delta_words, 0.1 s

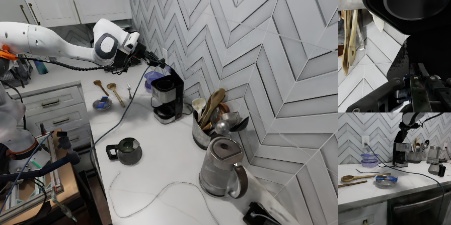R -36 386 823, 81 58 4, -5 1 100, 0. Camera 745, 0 65 76, 100 0 0

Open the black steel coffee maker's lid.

R right 32 up 3 away 25 tipleft 1 open 1
